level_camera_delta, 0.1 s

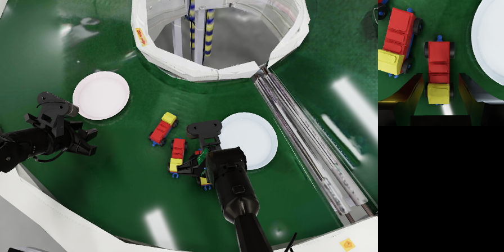R 36 682 210, -10 95 30, 98 4 18, 44. L -266 617 284, 29 77 57, -89 0 46, 37. Camera 748, -1 90 43, 100 1 0

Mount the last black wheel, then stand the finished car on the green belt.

R549466486517510498501 L500500500500500500501
